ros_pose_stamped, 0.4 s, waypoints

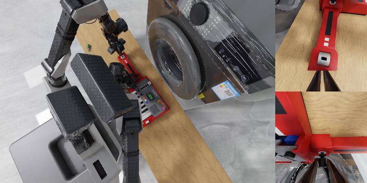R 336 125 410, 77 0 -64, 0 100 0, 15. L 338 326 374, 6 -25 -97, -98 -17 -2, 0. Camera 186 -105 1167, 13 19 -97, 83 -56 0
right_pose: {position: {x: 0.3355, y: 0.1254, z: 0.4105}, orientation: {x: 0.000, y: 0.906, z: 0.000, w: 0.422}}
right_gripper: {position: 0.0151}
left_pose: {position: {x: 0.3382, y: 0.3261, z: 0.3740}, orientation: {x: 0.758, y: -0.639, z: 0.105, w: 0.078}}
left_gripper: {position: 0.0000}

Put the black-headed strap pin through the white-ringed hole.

right_pose: {position: {x: 0.3367, y: 0.1257, z: 0.4046}, orientation: {x: 0.001, y: 0.907, z: 0.001, w: 0.421}}
right_gripper: {position: 0.0115}
left_pose: {position: {x: 0.3382, y: 0.3261, z: 0.3741}, orientation: {x: 0.758, y: -0.639, z: 0.105, w: 0.078}}
